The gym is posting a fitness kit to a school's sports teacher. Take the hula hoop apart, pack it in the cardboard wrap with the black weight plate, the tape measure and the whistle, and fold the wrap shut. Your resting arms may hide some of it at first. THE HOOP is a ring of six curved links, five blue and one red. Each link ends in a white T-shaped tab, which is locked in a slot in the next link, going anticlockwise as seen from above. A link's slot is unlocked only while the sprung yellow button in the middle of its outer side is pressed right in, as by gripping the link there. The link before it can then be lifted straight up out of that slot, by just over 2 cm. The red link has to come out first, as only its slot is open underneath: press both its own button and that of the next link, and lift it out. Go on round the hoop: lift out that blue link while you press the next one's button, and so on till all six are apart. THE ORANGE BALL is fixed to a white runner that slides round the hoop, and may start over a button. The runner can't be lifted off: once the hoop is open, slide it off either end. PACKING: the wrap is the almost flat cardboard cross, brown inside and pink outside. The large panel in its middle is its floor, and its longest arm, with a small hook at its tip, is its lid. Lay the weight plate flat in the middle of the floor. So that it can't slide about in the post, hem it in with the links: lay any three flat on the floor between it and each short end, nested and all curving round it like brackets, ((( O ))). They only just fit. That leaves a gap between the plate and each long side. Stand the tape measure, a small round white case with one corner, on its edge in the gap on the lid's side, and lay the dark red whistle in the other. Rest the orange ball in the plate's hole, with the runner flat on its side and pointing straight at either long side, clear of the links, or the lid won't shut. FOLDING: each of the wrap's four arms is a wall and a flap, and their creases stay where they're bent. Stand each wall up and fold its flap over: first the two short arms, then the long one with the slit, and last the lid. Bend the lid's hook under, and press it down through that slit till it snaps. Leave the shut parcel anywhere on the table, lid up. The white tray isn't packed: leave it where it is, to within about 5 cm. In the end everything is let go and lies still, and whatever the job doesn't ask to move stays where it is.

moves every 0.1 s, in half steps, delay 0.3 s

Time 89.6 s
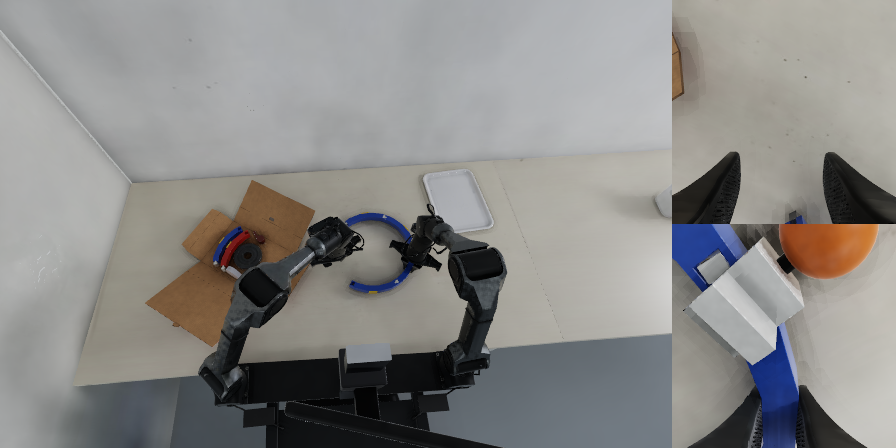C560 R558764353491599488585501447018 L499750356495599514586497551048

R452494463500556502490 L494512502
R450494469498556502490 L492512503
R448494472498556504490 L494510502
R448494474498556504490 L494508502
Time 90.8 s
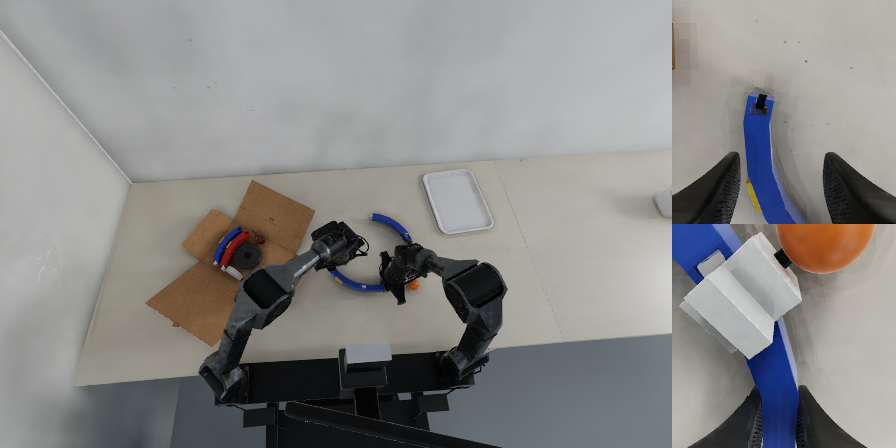C560 R537764339485599498523501403018 L500752354494599513585498553048

R484496503500516502490
R484498503500516502490
R482500503500516502490
R482502503498516502490
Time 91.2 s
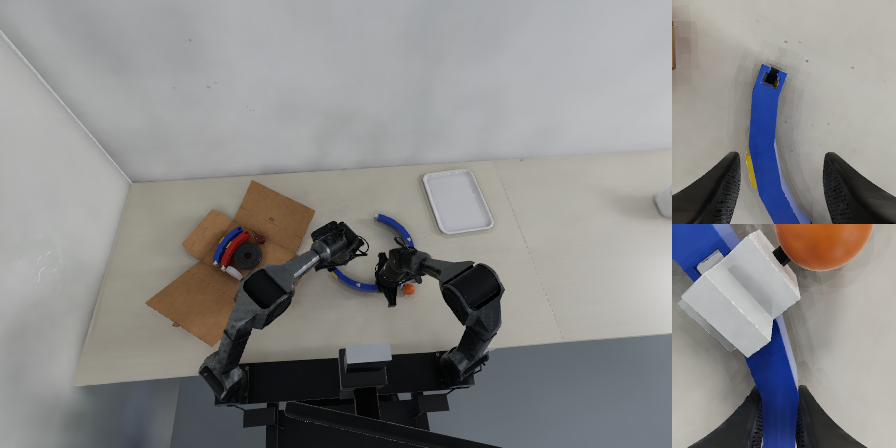C560 R533764338485599500511501401018 L500752354494599513585498553048

R486502503498514500490
R490502503498508500490
R494502504
R496502502
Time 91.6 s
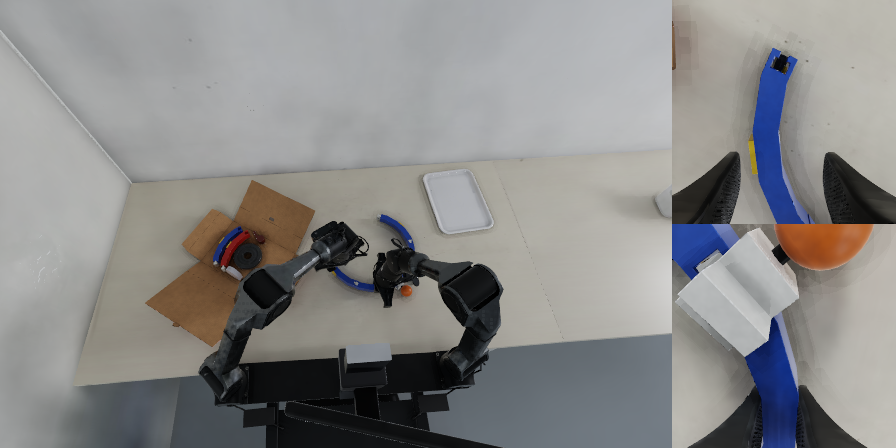C560 R532764338484599501505502400018 L500752354494599513585498553048

R496502502
R496502502
R496502502
hold
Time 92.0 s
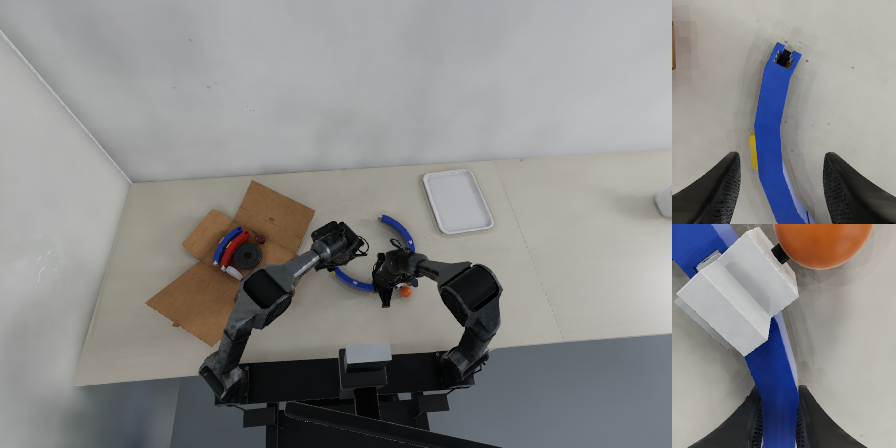C560 R531764338484599502502502400018 L500752354494599513585498553048

hold
hold
hold
L496510502
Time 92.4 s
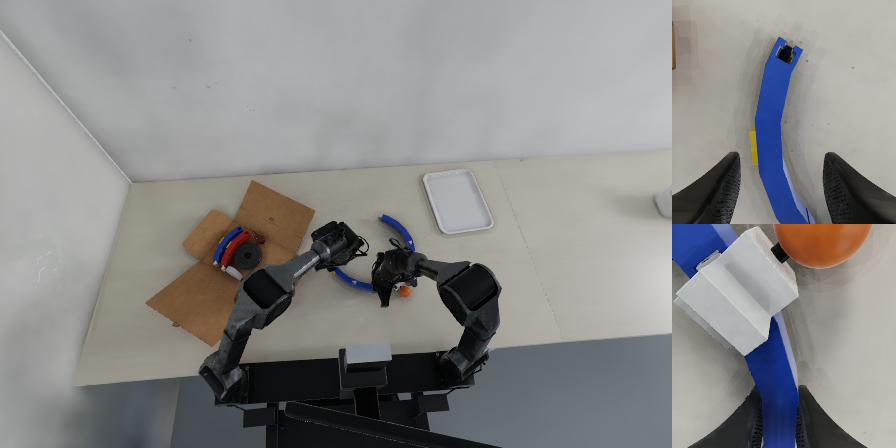C560 R530764339484599502501502400018 L500752354494599513585498553048

L490522505
L492538505
L493548508
L500552506
L502554506
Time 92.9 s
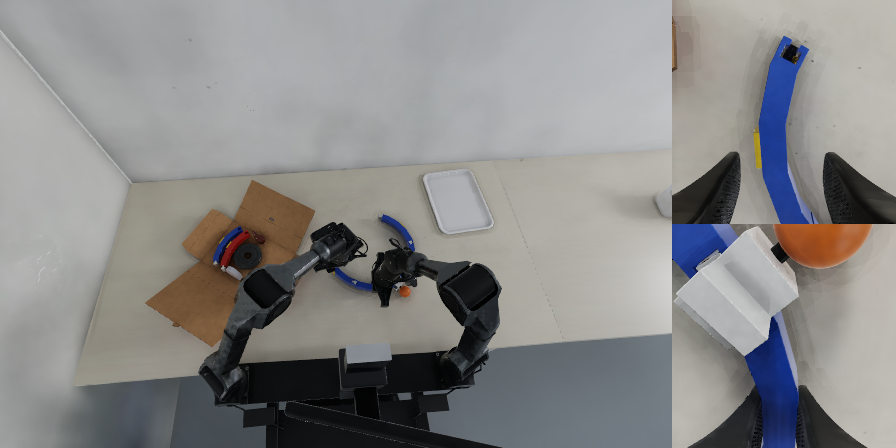C560 R530764339484599502501502400018 L499754354493599512585499553048

L502534506
L502516506
L502502506502498498460
L502498504502498498460
